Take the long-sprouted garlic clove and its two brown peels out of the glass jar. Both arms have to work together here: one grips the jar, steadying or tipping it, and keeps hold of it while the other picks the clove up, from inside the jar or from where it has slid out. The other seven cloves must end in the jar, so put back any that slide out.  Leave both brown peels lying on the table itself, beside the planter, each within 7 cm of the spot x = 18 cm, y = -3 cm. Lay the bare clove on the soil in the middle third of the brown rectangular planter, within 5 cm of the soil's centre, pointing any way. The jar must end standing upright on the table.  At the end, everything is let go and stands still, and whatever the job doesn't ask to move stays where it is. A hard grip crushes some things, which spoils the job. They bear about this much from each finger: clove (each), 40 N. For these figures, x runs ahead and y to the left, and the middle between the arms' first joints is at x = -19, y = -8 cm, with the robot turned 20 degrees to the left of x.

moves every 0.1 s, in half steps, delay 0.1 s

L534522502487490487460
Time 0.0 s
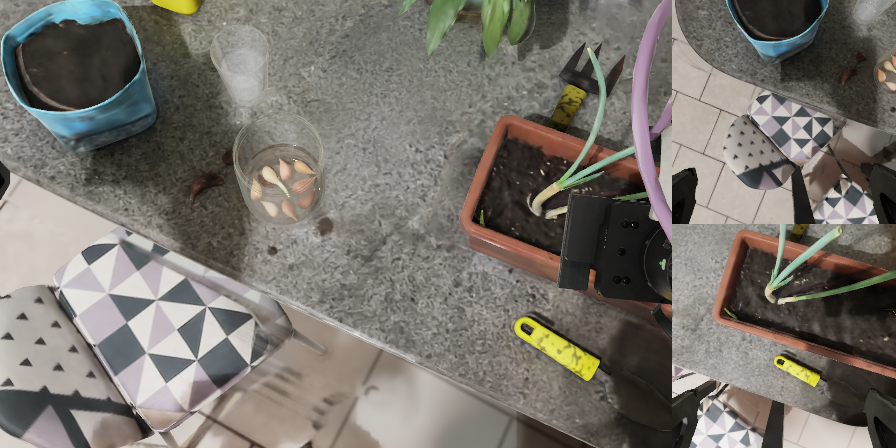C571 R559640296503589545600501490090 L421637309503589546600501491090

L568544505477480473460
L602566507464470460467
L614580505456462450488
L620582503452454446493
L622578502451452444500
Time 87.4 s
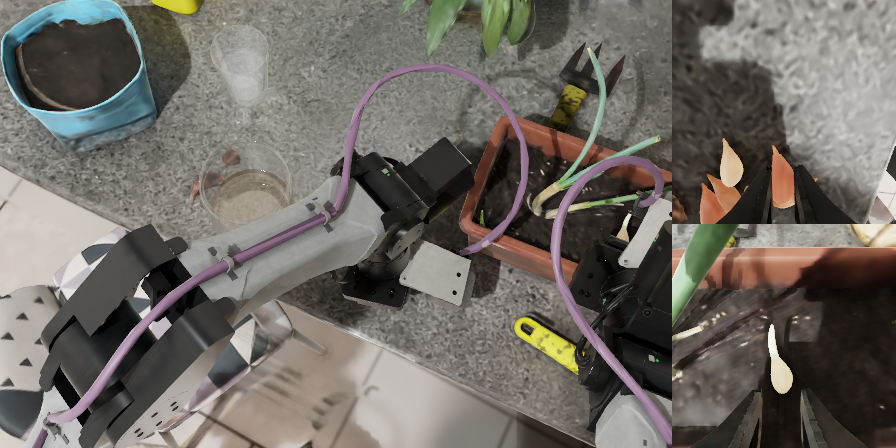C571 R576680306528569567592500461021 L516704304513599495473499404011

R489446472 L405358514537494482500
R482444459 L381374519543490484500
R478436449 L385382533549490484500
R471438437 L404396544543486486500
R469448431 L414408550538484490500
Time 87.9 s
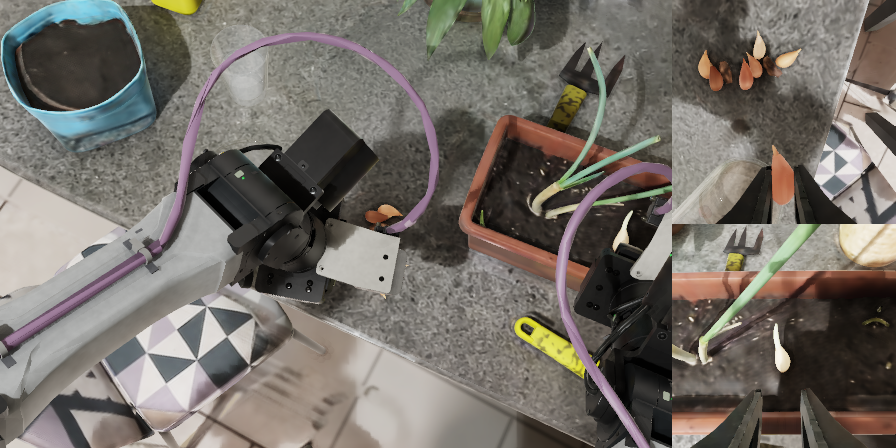C571 R573667299529567568592500461021 L494678305524596517482522404011

R469470433 L422434556520478501500
R473482441494500502500 L426454555504472510500
R482492463494500502500 L437476557485464519500
R491494480 L447492560471458523500
R496494492 L454512554459456528500
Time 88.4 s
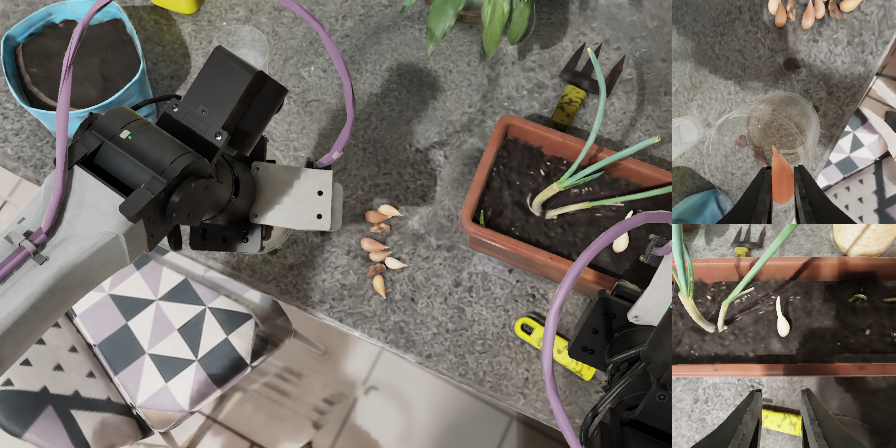C571 R569664290529569567592500461021 L481669319518596523501524403011

R498492498 L454524540451454530500
R500488500 L457518520457460528500
R500488502 L460510506463468524500
R500488502 L467502487475480519500
R500492502 L475498483485488515500
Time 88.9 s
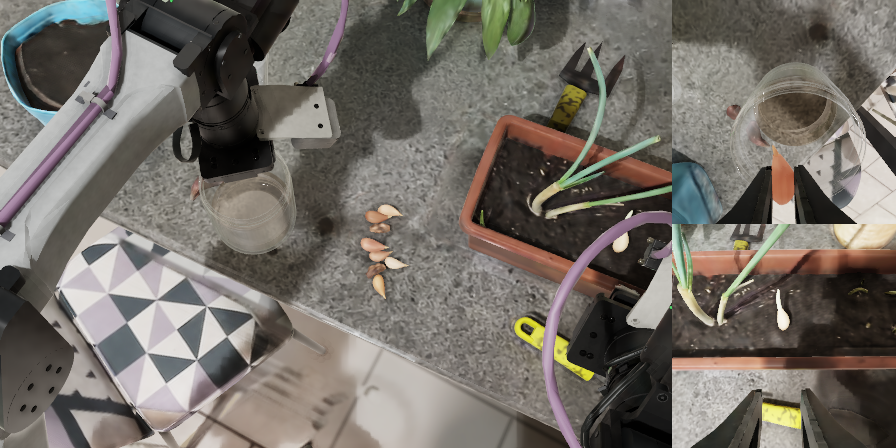C571 R568663289528569566592500461021 L477673329504600503521502402011

R500494502 L481498481490494510500
R500494502 L485496487494496508500
L490496494498496506500
L492496496500498506500
L494498500
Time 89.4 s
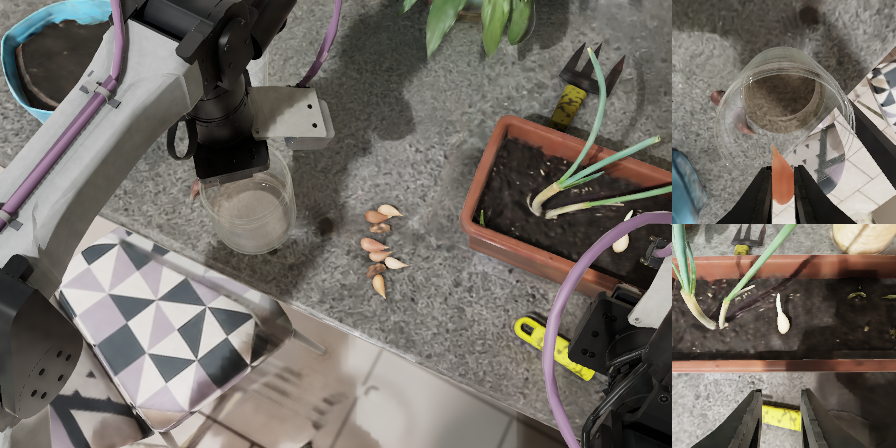C571 R569662290529569567592500461021 L475673326501600499524499403011

L496498500
hold
hold
hold
hold
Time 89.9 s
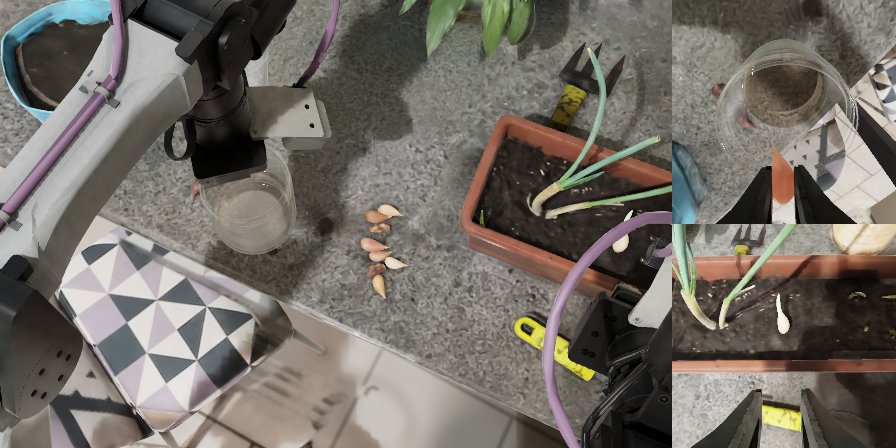C571 R568662290529569567592500461021 L474673327499600499524500403011

hold
L508518502
L514538501
L514562501
L512582501
L510588504
L510586510
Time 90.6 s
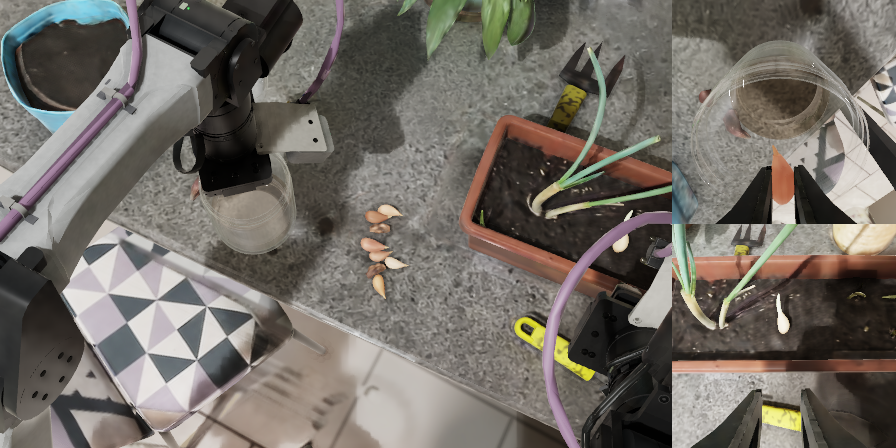C571 R569662290529569567592500461021 L475682325498600497525498403011

L511572512
L511562514
L511546512
L508538508
L506526504502500498509
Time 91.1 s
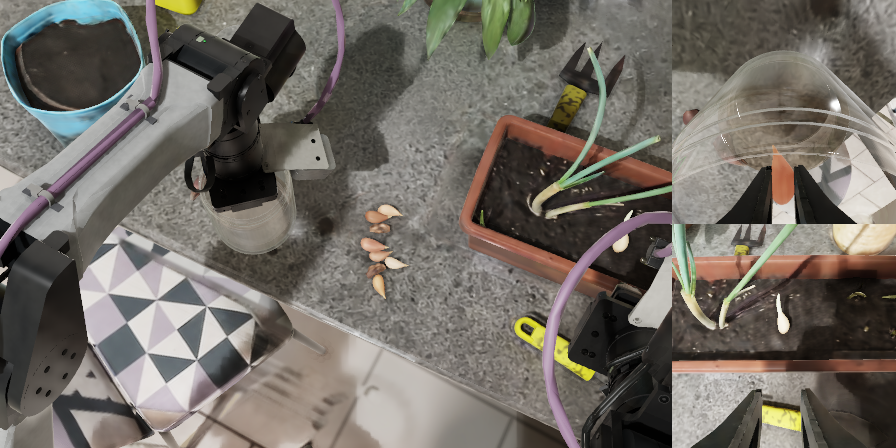C571 R569662290529569567592500461021 L475692327499600499525500403011

L504522500500500500509
L502518498498500500505
L502518496
L502516496
L502514496
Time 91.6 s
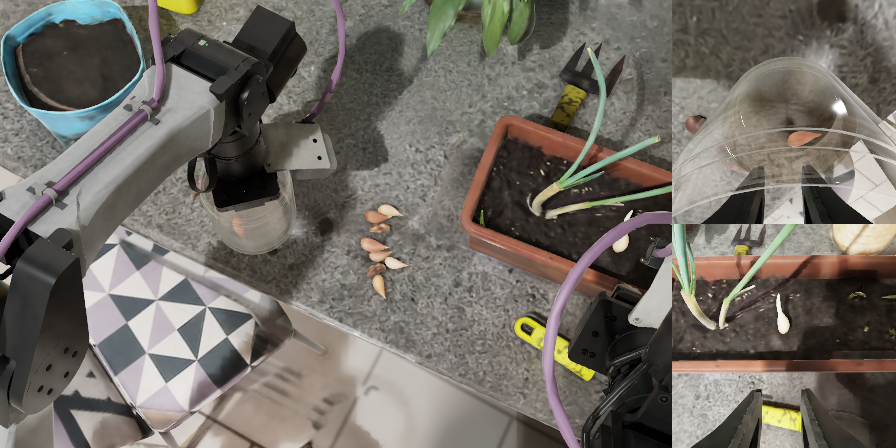C571 R569662290529569567592500461021 L476693327499600500525500403019

L502486496498500500495
L502458496498500500495
L502430496
L502410498
L502406490500504498500
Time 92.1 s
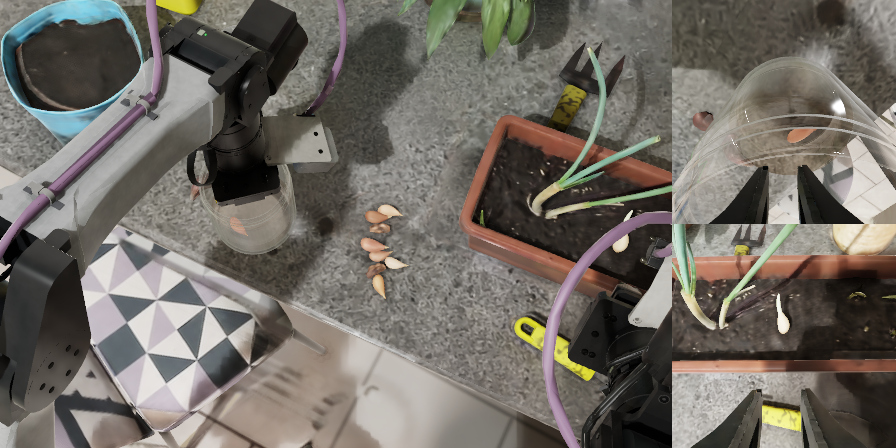C571 R569662290529569567592500461021 L476687329500600501525501403015

L501408480
L526416455506524492500
L551418438515542483500
L575432423521560473511
L589440428522570465511
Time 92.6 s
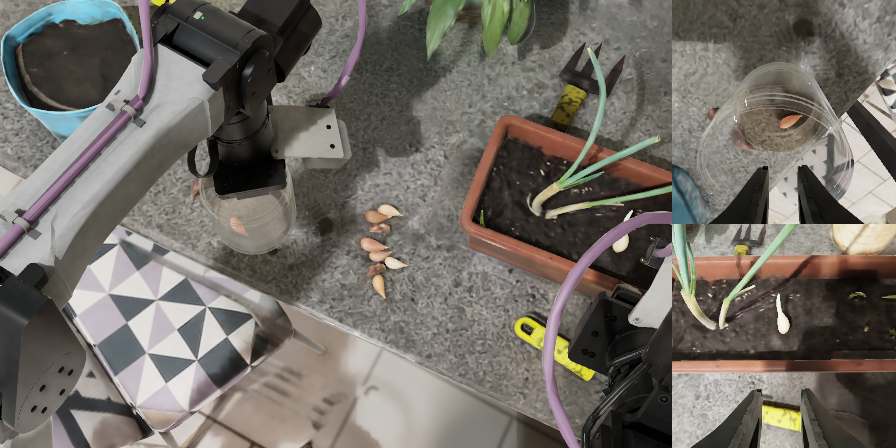C571 R569662290529569567592500461021 L482675321503600504510503401019

L588472448516572463507
L584502464508572466500
L577530472499572470500
L573540473495572472500
L573560473487576475500
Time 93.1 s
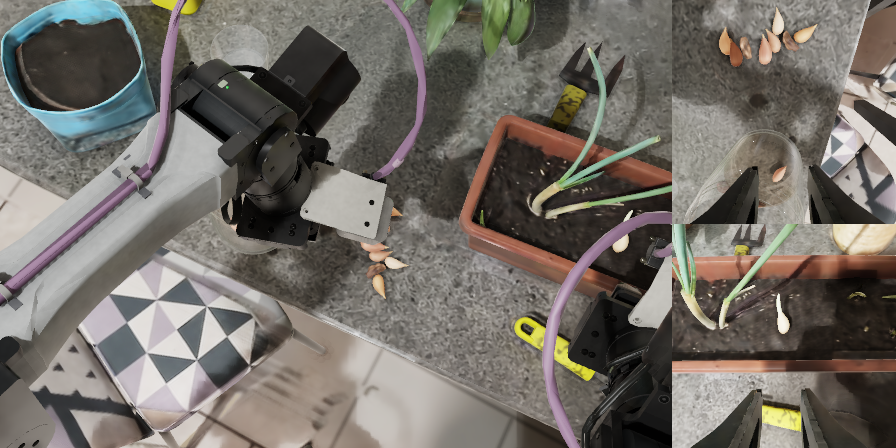C571 R569662290529569567592500461021 L496677312521598501471508405025

L571580469481578479500
L569588467477580481500
L571582469477582479500
L567558475481572475500
L555542475483562477500
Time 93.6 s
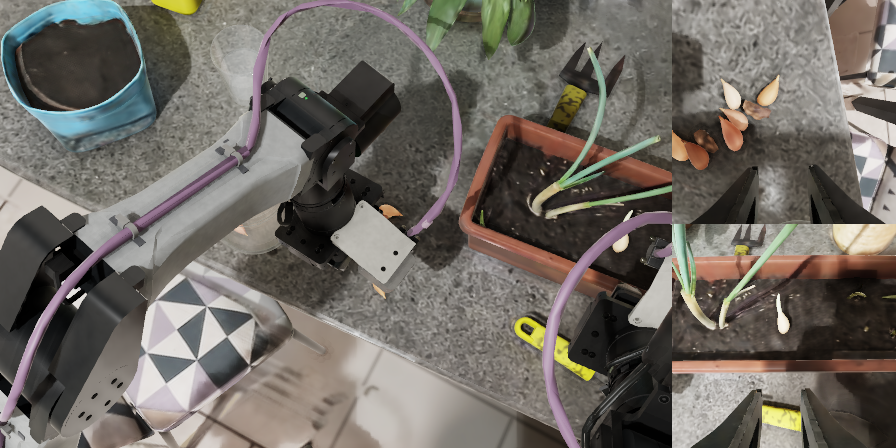C571 R569662290529569567592500461021 L507698308521595477432497427025

L537534474485548483500
L527534475487536485500
L517520477489524488500
L511504483492514490500
L510492490494508492500
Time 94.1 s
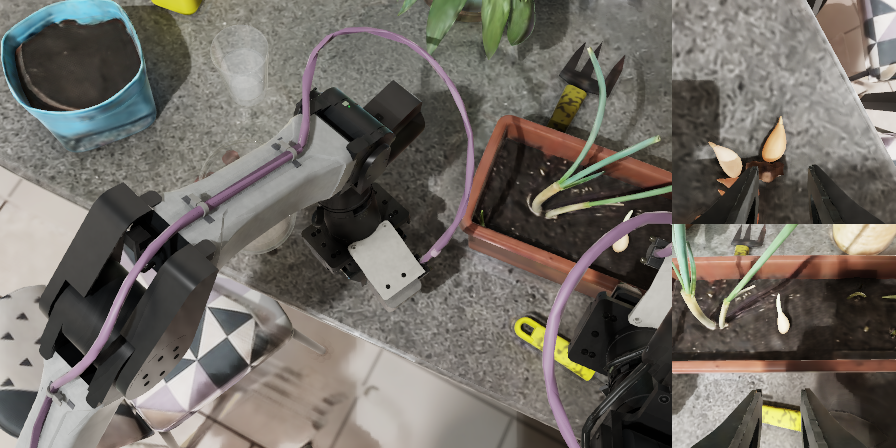C571 R569662290529569567592500461021 L511706305520593468419497442025

L510488492496506492500
L510490492496506492500
L510490492494504492500
L508490492496504494500
L504492494
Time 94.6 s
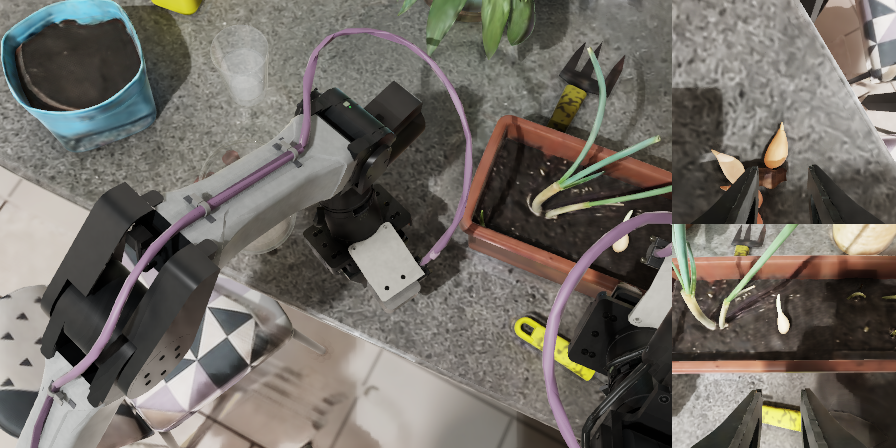C571 R569662290529569567592500461021 L513705305522592467417500444025

L500498494
L498498494
hold
hold
hold
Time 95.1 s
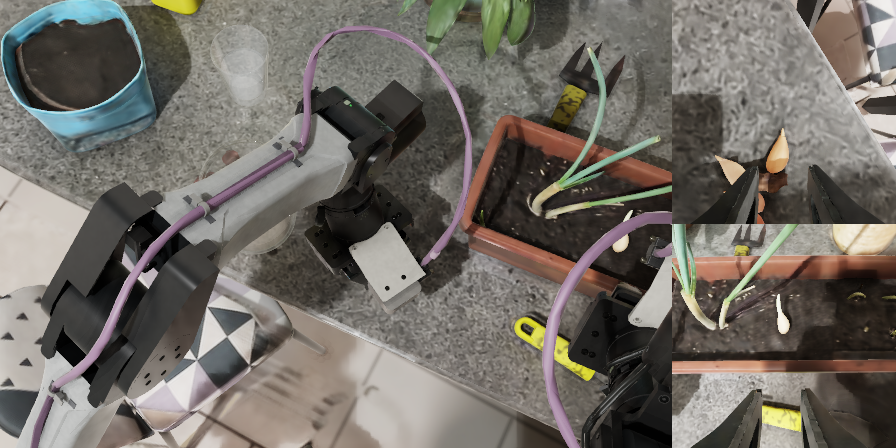C571 R569662290529569567592500461021 L513704304523591465417499444025

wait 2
L502506502514512509500
L504510502529524517500
L506514504537532520500
L502516510541534522500
L497524520533522517500
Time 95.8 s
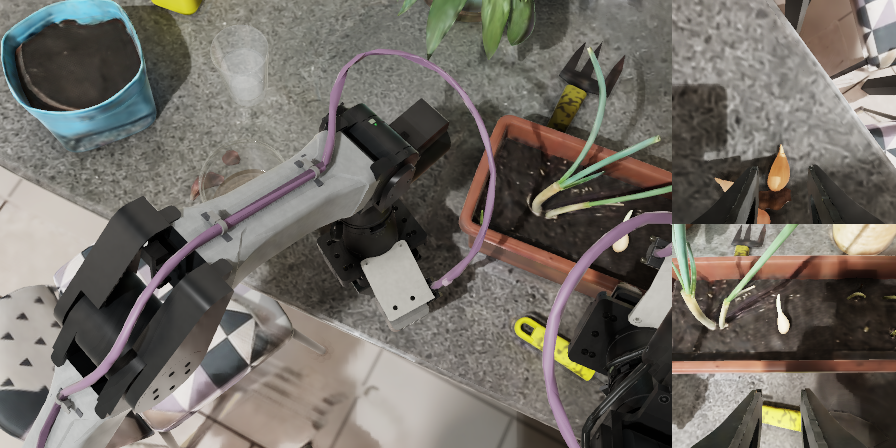C571 R569662290529569567592500461021 L515706301511596473410498456025

L493530530524510509500
L493530530516504505500
L491534524512500503500
L489530519508500504495
L489522517508500504495
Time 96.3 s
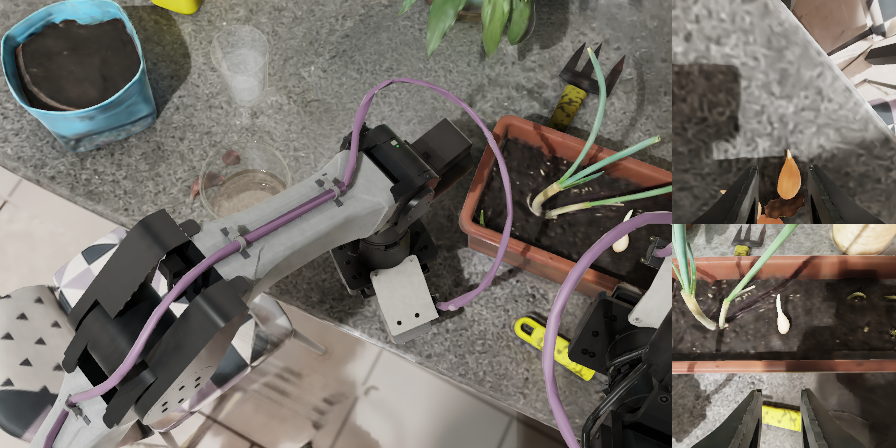C571 R569662290529569567592500461021 L515709302507598480408499461024

L491516516508500504495
L491514516506500504495
L491514514506498504495
L491514514506498504495
L491512512504498504495
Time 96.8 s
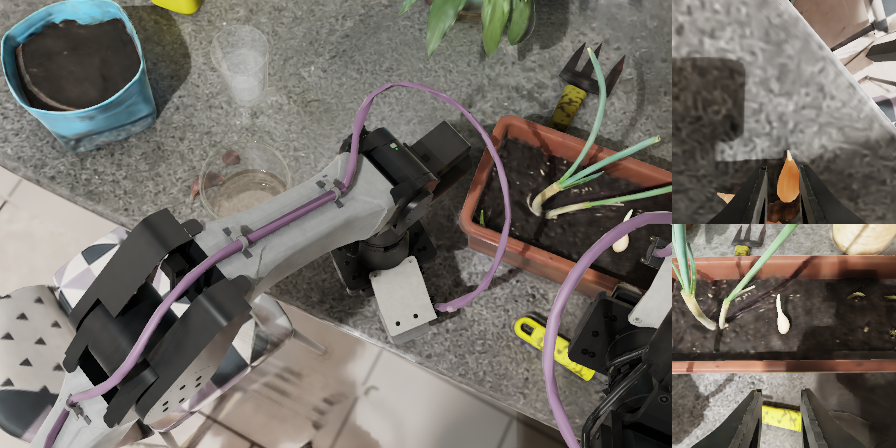C571 R569662290529569567592500461021 L515710303507598481408499462015

L492508510502498502495
L496506508
L498502504
hold
hold
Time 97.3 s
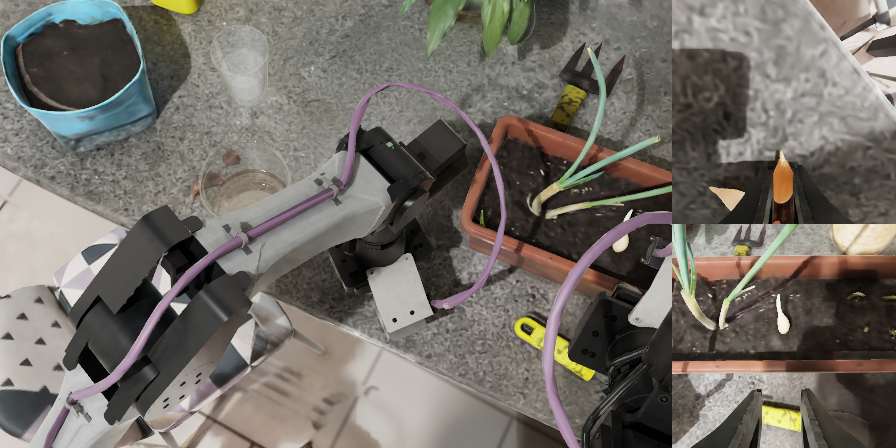C571 R569662290529569567592500461021 L514711304506598483408499461010

hold
L500470498
L500440498
L494410502500498500500
L492386506502496498500
L467366520506486498500
L443348533510478496500
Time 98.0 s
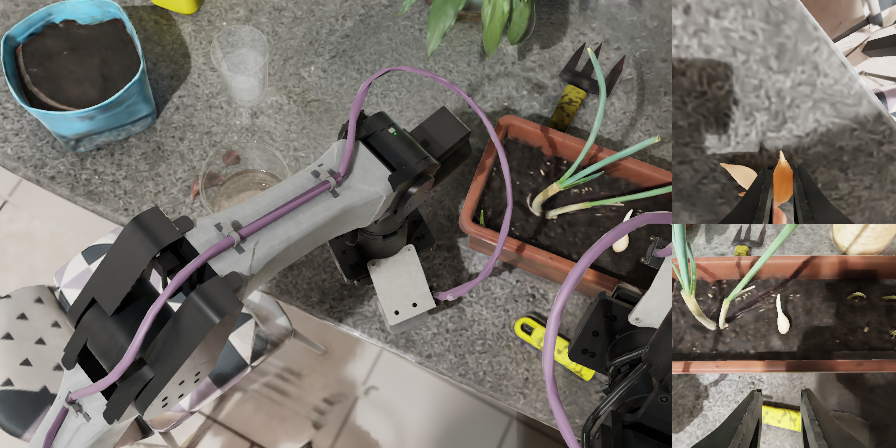C571 R569662290529569567592500461020 L513703306505598482409498459010

L426336543514470493500
L418336550516464491500
L420354544514466493500
L424372536512468495500
L419394534510472502500
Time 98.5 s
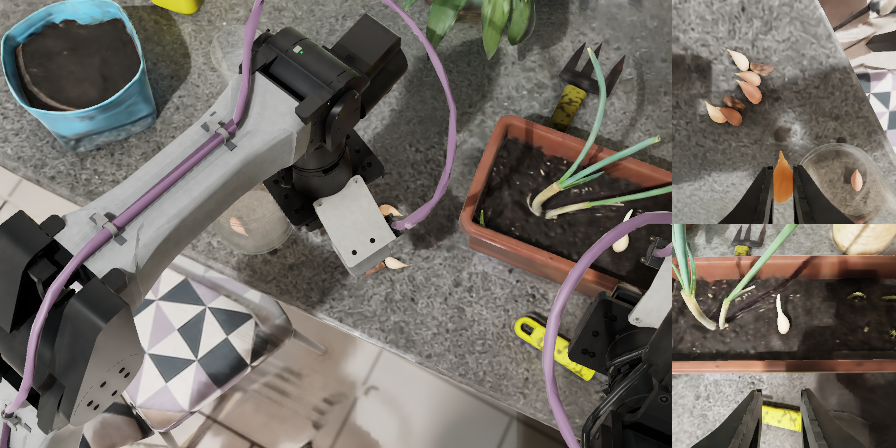C571 R569662290529569567592500461020 L498679317511599492419505441010

L411408534510474506500
L411440530511482514500
L413466526511488518500
L431482515509494518500
L444488509507500516500
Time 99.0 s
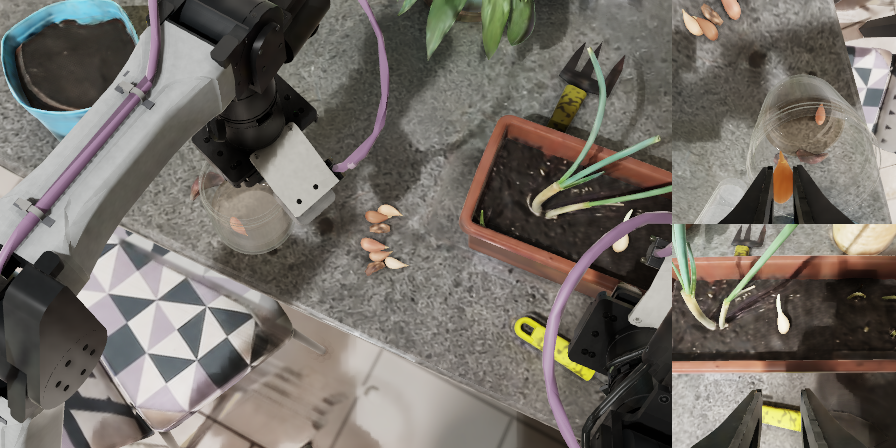C571 R569662290529569567592500461020 L482675326503600497427500431010

L464480502506502510500
L482474499506502504500
L492472494
L496472492
L498472492
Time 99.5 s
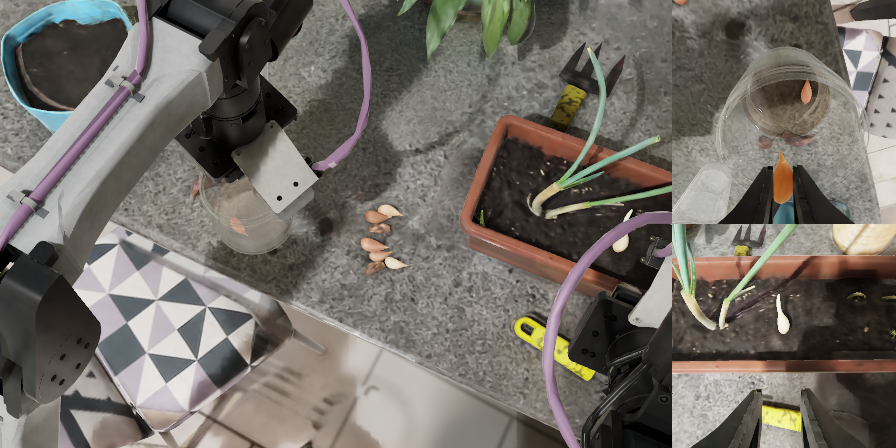C571 R569662290529569567592500461020 L478676327498600498428497431010

L498472490
L498474492
L498476492
L500486494
hold
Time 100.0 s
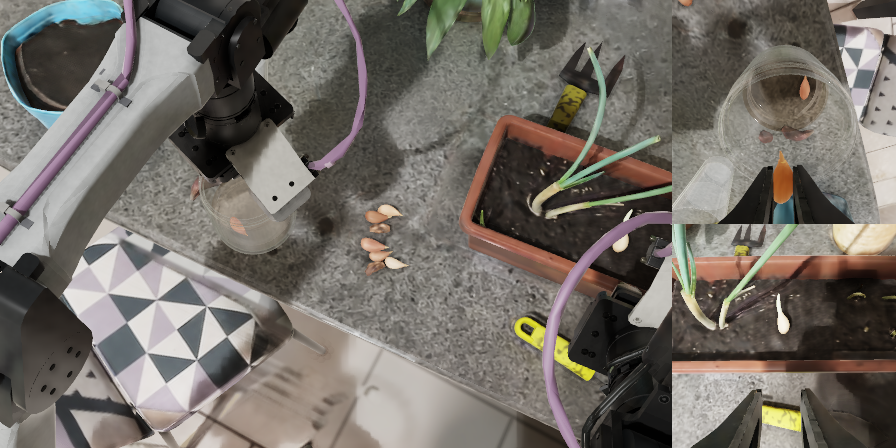C571 R569662290529569567592500461020 L477672326499600500427499431010

L502504500
L502504502
L502504502
L502504502
L502504502
L502504502
L502504502
L502504502
L502504502
L502524502
L502546502
L502570502
L504578506
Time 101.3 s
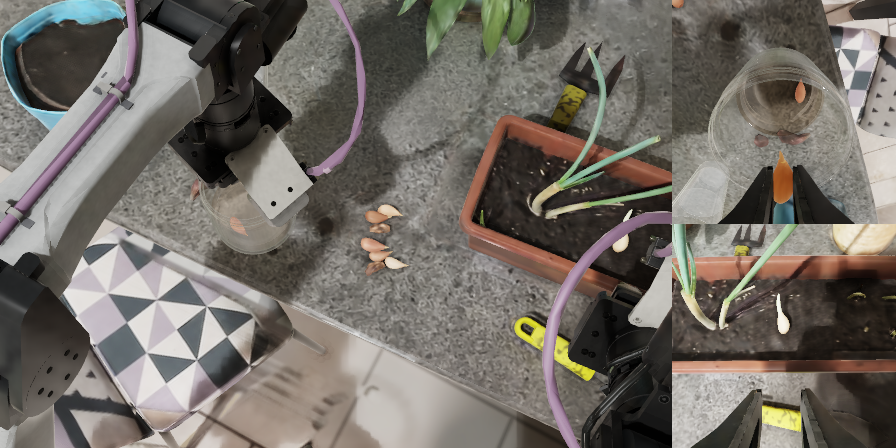C571 R569662290529569567592500461020 L476678324497600497427496432010

L507574512508500496500
L509572518510500496500
L511558518510500494500
L511546520510500494500
L511534518510500496500
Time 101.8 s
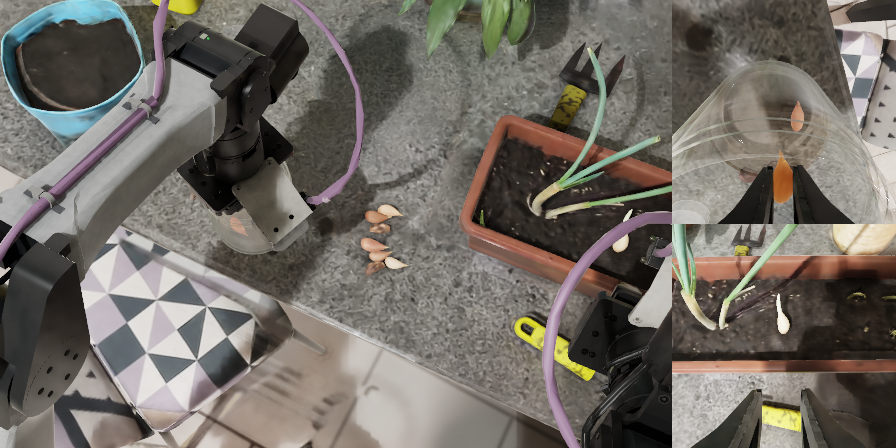C571 R569662290529569567592500461020 L476691324497600497427496432010

L509528514506500496500
L506520510504500498508
L504514508502500498508
L502514502500500500505
L500514500
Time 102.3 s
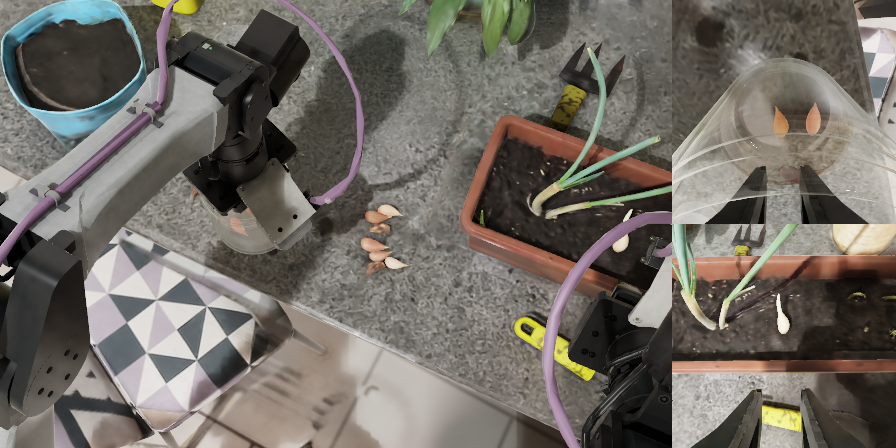C571 R569662290529569567592500461020 L477693326499600500427499431017

L500514500
L500514500
L500486500500500500495
L500458498500500500495
L500430500
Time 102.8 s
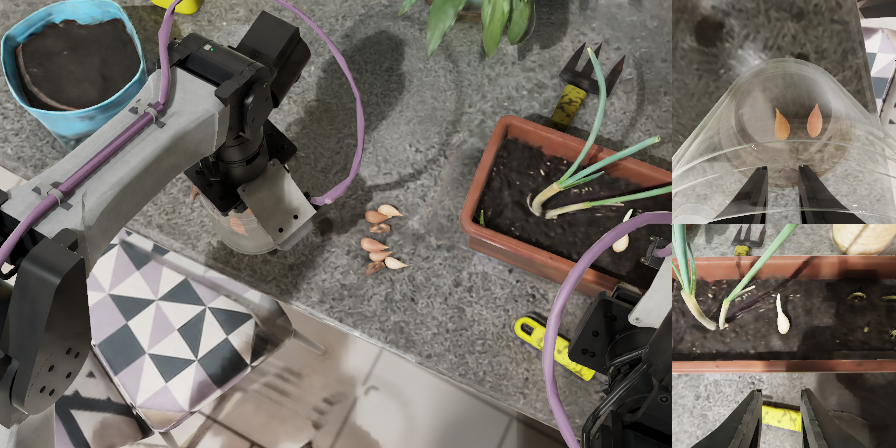C571 R569662290529569567592500461020 L477693326498600500427499431013

L500408500
L500402494
L497402484500500500500
L520408451516492491500
L545412422533484480500
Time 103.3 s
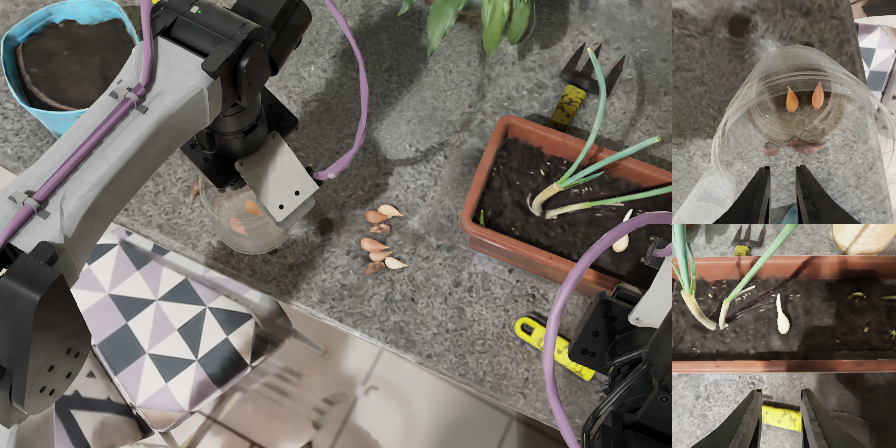C571 R569662290529569567592500461020 L478679327500600502427502431013

L576438410535478474511
L603458435533472468511
L605502479517470471507
L596542496499470476500
L592568504483474481500
